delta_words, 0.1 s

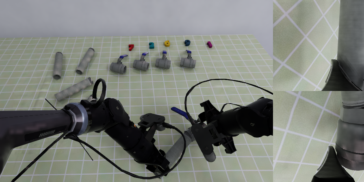R 194 493 241, -17 91 38, -41 -41 81, 43. L 52 488 129, 56 78 -28, 57 -61 -55, 32. Camera 551, -2 78 62, 100 2 0

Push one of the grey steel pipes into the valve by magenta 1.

R right 0 close 12 L right 2 away 1 cw 3 tipright 1 close 11
